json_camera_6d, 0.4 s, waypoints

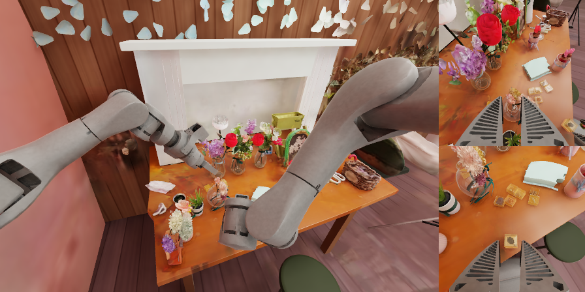R 64 321 626, 8 52 85, 98 10 -15, 42. L -32 92 719, 47 47 75, 62 43 -66, 37. Base. Camera 681, 0 -84 -54
{"right": {"position": [0.064, 0.321, 0.626], "rotation": [0.165, -0.845, 0.508, 0.983, 0.101, -0.150], "gripper": 0.042}, "left": {"position": [-0.032, 0.092, 0.719], "rotation": [0.630, -0.772, 0.088, 0.617, 0.428, -0.660], "gripper": 0.037}, "base": [0.000, 0.000, 0.000]}

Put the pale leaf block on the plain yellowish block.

{"right": {"position": [0.204, 0.296, 0.615], "rotation": [-0.204, -0.769, 0.605, 0.977, -0.125, 0.171], "gripper": 0.044}, "left": {"position": [0.062, 0.132, 0.724], "rotation": [0.556, -0.816, 0.159, 0.725, 0.383, -0.572], "gripper": 0.038}, "base": [0.000, 0.000, 0.000]}
